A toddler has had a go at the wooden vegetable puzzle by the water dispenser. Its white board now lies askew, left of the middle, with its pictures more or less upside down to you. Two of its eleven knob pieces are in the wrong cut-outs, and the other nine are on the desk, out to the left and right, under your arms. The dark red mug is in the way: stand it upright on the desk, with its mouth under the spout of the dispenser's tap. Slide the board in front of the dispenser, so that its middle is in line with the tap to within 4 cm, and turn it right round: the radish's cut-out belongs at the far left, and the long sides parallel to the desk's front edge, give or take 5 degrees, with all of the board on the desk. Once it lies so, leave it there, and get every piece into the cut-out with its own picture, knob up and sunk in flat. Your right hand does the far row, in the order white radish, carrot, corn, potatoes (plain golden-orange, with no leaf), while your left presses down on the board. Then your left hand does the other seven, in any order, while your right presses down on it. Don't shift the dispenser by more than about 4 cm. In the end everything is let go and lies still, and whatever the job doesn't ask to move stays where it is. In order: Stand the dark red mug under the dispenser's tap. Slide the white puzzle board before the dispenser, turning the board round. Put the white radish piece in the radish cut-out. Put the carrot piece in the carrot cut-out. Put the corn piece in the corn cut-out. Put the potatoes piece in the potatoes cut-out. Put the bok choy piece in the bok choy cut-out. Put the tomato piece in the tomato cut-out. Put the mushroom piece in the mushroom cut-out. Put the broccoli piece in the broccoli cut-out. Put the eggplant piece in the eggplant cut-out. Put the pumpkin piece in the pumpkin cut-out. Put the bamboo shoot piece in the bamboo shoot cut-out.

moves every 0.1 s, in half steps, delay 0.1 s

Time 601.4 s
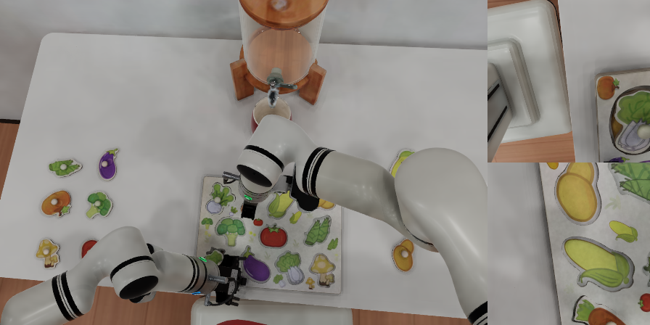C573 R495703287490599501483499401019e546596266 L491708247540591493517500598000e412620229

R602482529506480487500 L498502500
R621498533506476487500 L498502500
R633504533503476485500
R631502531503478485500
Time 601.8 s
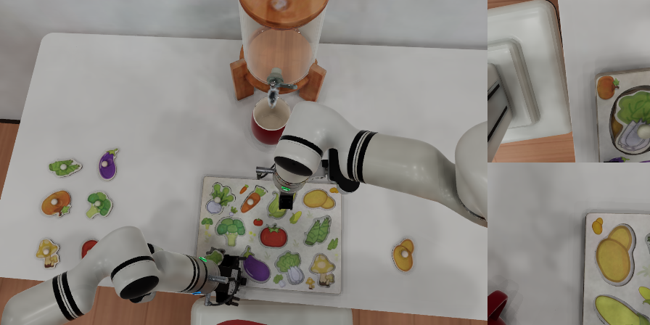C573 R515700292498600503500503400022e558592270 L491708247540592493517500599000e412620229

R631502531503478485500
R630502529503476485500e572504494
R631502531501476484500e569508488
R630504527499476484500
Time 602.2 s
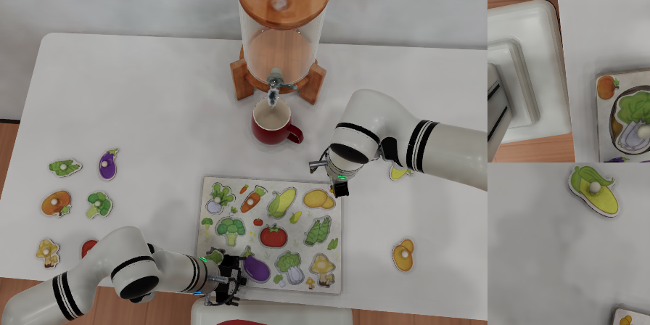C573 R541700298508599506521504402022e573590270 L491708247540592493517500598000e412620229

R615504524501482485500
R600502523502486487500
R566502515500488492500
R543500512501494496500e522514488
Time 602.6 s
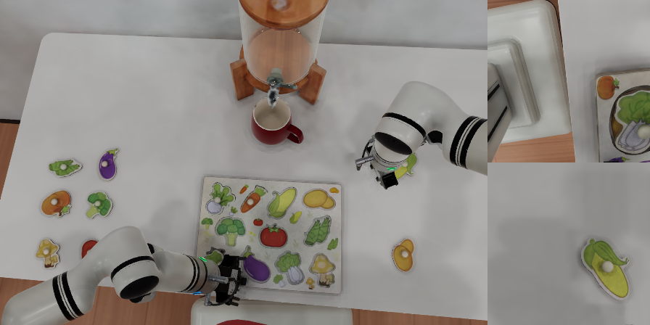C573 R563701302517598507535500407022e582590268 L491708247540592493517500598000e412620229

R520500508e514516489
R512502500
hold
hold
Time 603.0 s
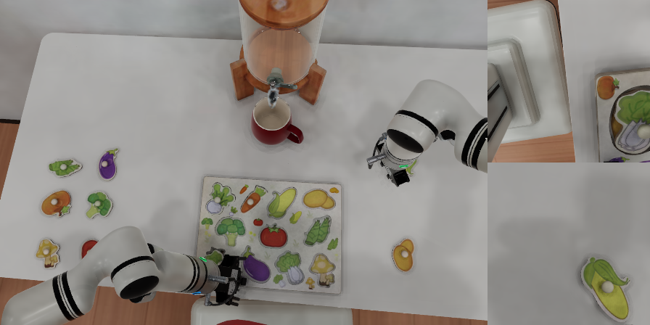C573 R567701304518598508537500407022e585592267 L491708247540592493517500598000e412620229

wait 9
R511502506 L498504498
R522504510 L498504498
R544508518500502500507
R558512523500502500507
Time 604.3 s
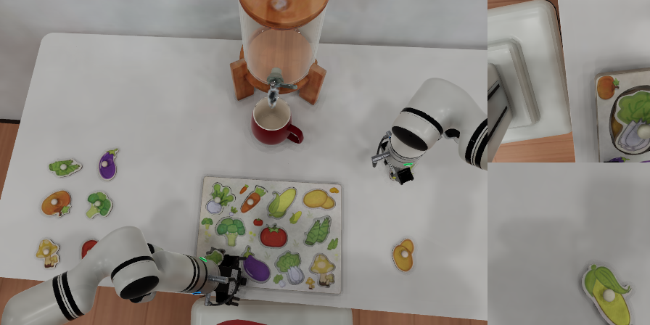C573 R570702305518598508538500408024e586592266 L491708247540592493517500598000e412620229

R551516519
R529520511
R509520502500502500493
R500520498498500500493
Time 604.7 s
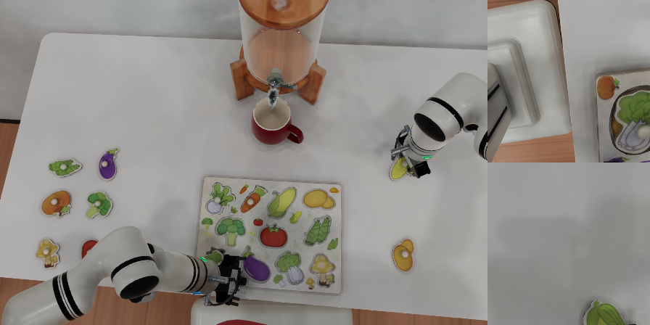C573 R579705308519598508537500407028e587594265 L491708247540592493517500598000e412620229

R498516498498498500490
R498512500500500500493
R496506501500500502480
R498502500500500500483
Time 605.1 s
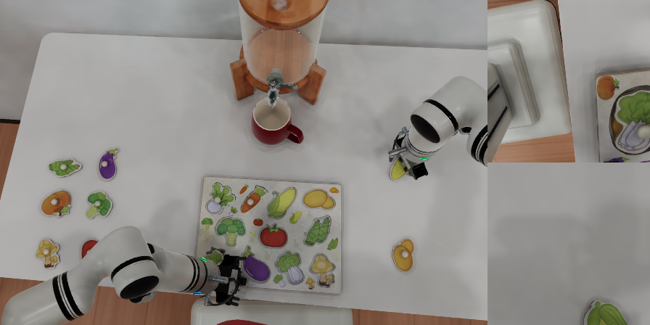C573 R579707308519598507537500407015e585596265 L491708247540592493517500598000e412620229

R500500500500500500488
R500500500500500500488e503506495
R500500500500500500488
R501488496
